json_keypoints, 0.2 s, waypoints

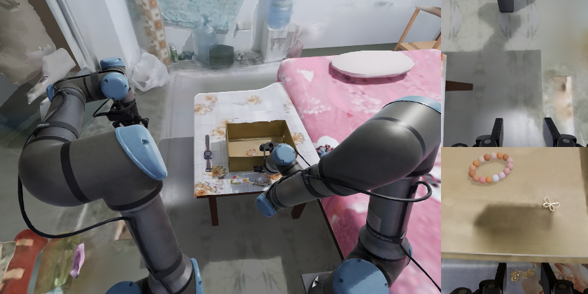R 526 -194 21, 45 1 -89, 2 -100 0, 37. L 577 359 242, -26 0 -97, 1 100 0, 44. Camera -109 42 909, 68 -3 -74, -8 -100 -3
{"right": {"points": [471.9, -195.2, 128.2, 525.1, -165.2, 20.9, 525.9, -222.6, 20.7]}, "left": {"points": [608.0, 359.4, 357.9, 577.2, 391.2, 241.8, 576.8, 327.0, 242.0]}}

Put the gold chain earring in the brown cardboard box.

{"right": {"points": [474.5, -194.2, 124.0, 527.8, -163.9, 16.9, 528.7, -221.7, 16.6]}, "left": {"points": [608.4, 358.9, 357.8, 577.3, 391.6, 242.0, 576.7, 326.7, 242.0]}}
